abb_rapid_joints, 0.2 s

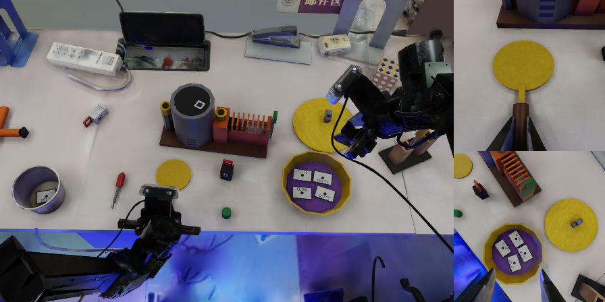R joints 5 92 96 -71 -21 -42, 358 -223 231, 33 38 -87, 76 -65 0, 42. L joints -47 92 22 30 -33 -23, 293 127 17, 82 -9 -57, -12 -99 -2, 16. Camera -11 8 840, 47 -2 -88, -2 -100 1
T_ROB_R: MoveAbsJ [4.8,92.4,96.0,-70.6,-20.8,-41.6], vmax, fine, tool0;
T_ROB_R: g_MoveTo 41.6;
T_ROB_L: MoveAbsJ [-46.8,92.1,21.8,30.0,-33.5,-23.2], vmax, fine, tool0;
T_ROB_L: g_MoveTo 15.8;

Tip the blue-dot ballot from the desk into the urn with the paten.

T_ROB_R: g_MoveTo 42.7;
T_ROB_L: MoveAbsJ [-46.8,92.3,21.8,30.2,-33.4,-23.2], vmax, fine, tool0;
T_ROB_L: g_MoveTo 0.0;
